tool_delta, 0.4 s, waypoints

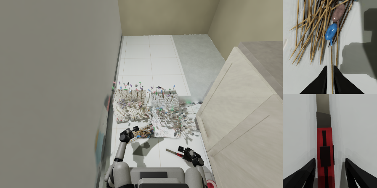R 362 1306 355, -31 94 17, 43 -2 90, 45. L -106 1243 513, 33 93 17, 45 1 -90, 10. Camera 1329, -1 77 64, 100 2 0

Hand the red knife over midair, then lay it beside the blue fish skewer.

R442495481502500499501 L500500500500500500499
